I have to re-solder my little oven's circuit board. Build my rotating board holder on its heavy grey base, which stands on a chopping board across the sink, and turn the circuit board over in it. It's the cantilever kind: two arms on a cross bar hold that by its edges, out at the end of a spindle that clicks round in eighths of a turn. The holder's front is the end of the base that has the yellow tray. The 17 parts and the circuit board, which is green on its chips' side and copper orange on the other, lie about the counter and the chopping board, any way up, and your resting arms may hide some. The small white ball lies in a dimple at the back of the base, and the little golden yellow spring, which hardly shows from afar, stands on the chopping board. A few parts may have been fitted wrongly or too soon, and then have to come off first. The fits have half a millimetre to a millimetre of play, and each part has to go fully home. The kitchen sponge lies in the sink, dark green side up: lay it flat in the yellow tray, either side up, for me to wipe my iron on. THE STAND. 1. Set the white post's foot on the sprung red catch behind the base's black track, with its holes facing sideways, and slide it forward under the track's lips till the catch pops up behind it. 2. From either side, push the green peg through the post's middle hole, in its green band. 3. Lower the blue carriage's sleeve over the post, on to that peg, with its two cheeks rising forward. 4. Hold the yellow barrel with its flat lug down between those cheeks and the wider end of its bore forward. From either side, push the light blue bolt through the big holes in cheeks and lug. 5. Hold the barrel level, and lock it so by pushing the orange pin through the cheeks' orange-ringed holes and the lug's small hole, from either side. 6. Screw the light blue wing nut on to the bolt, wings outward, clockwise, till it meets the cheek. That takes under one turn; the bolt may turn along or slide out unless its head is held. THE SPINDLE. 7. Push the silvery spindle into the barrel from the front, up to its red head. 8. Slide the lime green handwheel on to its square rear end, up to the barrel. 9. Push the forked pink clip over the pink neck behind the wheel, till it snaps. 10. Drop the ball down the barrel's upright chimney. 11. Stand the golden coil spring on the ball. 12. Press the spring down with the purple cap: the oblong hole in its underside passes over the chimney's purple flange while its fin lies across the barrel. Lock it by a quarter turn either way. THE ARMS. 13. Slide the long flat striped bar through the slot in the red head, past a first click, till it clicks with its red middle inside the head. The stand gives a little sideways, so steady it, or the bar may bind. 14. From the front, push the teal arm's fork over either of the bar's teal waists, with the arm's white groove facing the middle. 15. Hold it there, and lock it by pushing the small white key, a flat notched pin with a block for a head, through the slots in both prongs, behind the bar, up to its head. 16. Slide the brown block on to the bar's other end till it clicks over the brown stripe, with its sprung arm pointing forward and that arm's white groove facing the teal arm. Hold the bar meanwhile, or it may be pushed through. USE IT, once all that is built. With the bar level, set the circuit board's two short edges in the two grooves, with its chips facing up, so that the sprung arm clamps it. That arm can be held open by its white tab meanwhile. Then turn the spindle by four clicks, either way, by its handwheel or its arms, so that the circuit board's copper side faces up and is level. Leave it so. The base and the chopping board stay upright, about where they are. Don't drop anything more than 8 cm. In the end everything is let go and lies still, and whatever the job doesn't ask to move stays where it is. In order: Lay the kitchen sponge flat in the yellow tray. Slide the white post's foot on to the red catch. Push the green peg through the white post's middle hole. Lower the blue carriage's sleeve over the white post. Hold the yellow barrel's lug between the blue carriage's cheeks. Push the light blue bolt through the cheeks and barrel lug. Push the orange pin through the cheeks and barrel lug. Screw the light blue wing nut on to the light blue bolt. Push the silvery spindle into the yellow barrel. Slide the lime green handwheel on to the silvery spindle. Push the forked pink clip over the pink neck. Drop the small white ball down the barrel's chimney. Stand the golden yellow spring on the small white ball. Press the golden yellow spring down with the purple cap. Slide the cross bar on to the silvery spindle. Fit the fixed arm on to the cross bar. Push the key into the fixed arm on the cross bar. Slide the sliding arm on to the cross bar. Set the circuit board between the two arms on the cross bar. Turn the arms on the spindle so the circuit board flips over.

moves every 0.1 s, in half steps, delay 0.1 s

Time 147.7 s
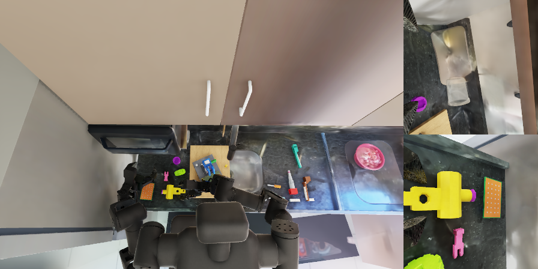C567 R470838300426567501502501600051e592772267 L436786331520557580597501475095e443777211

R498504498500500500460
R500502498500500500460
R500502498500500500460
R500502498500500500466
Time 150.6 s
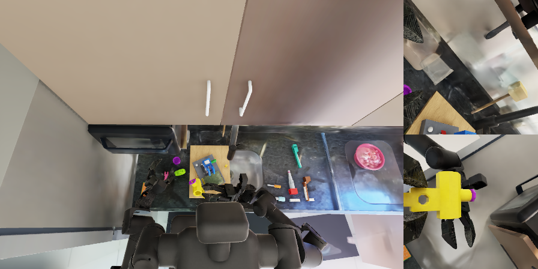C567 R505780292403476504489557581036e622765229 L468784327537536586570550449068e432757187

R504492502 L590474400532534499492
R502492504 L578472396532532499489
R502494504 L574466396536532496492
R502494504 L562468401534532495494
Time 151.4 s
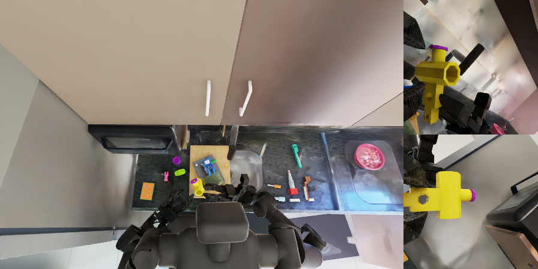C567 R506779292403475504488558581036e622765228 L497769290575495565547574452055e426742177

L513484473516514496500
L503490490508508497500
L496494500
L496494502
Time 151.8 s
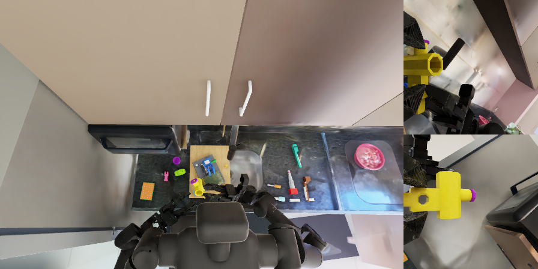C567 R506779292403475504488558581036e622765228 L499768286580491559544577453055e424743179

L496496504
L496496504
L496496502
L498496502
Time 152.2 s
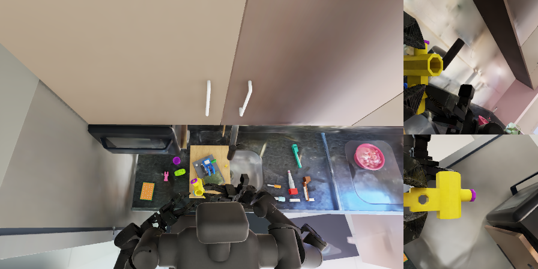C567 R505779292403475504488558581036e622765228 L498767286580490559544577453055e423743180

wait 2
L518494516
L539490530500502502500
L545486528
L536488522
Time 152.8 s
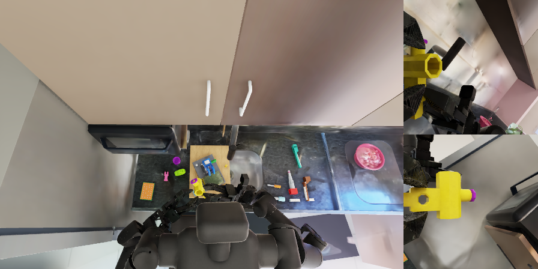C567 R505779292403475504488558581036e622765228 L503766291580491559543577453055e424746181

L519494510
L508496503
L504500500500500498460
L504500498500500498460
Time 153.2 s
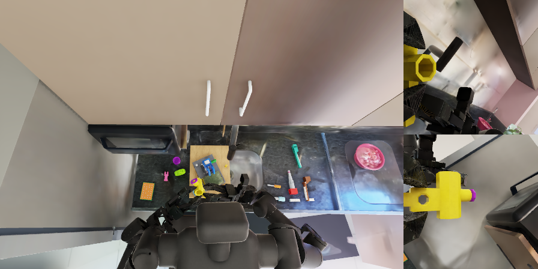C567 R505779292403475504488558581036e622765228 L506766292580490559544577453047e424748183

L502500498500500500460
L500500500500500500461
L502500500500500500461
L502500500500500500461
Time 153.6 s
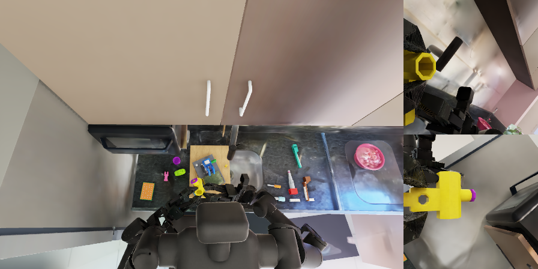C567 R506779292403474504488558581036e622765228 L506766292580490559544577453040e424748183

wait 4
R500500500500500500514
R500500500500500500514
R500500500500500500513
R500502500500500500506
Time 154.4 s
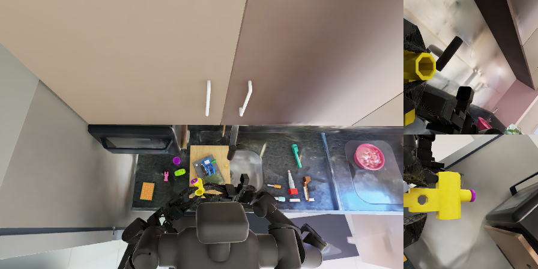C567 R505779292403474504488558581047e622765228 L506766292580491559544577453040e425748183

hold
hold
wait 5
R512502501
R524506500
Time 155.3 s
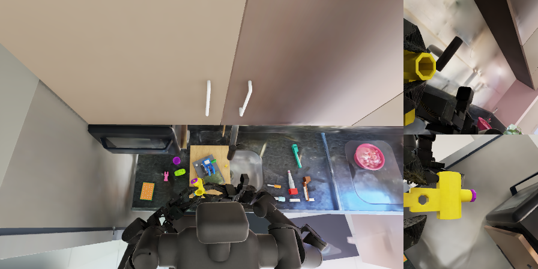C567 R506779292404474504488557581048e622765228 L506766292580491559544577453040e425748183

R544514500
R554518499
R568524497501500494500
R576528496503500490500
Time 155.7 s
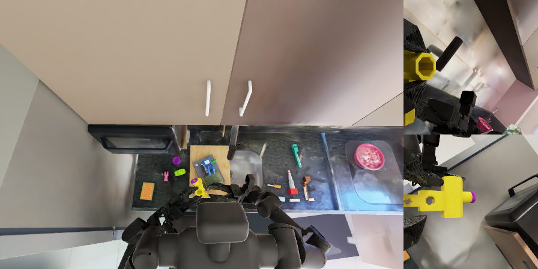C567 R516781291403474503488556582048e627760227 L506766292580491559544577453040e425748183

R592538497506498477500
R604544496509496469500
R616548494514494460500e558424496 L501494528503496510490
R622552492514492456500e554418497 L500488556506492518490
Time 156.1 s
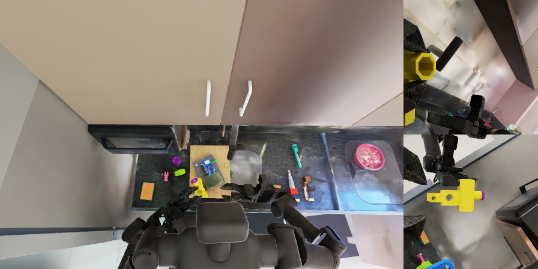C567 R533788291401490500495553585048e635751227 L506766293580492559543577453040e425749183

R624552494514494456495 L504474582513488525490
R624554494516492456495 L509472594515486533490
R576534492507494473495 L508472558512492519490
R528512495499498490500 L506478518506498503490
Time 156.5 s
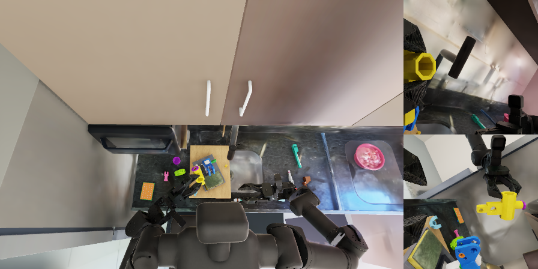C567 R557798290402520496505543590045e644736228 L507762309575502566530588463040e427756187

R502502496
hold
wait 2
R500500498500500500495
R500500500500500500495
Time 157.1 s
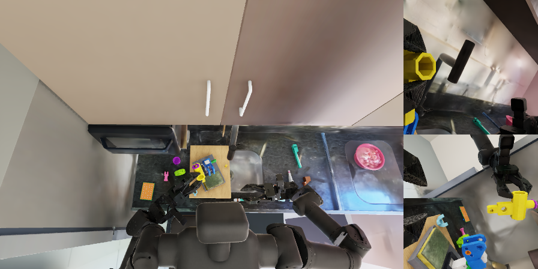C567 R557798289402520496505544590043e645733228 L507762309575502566530588463040e427757188

hold
hold
hold
hold
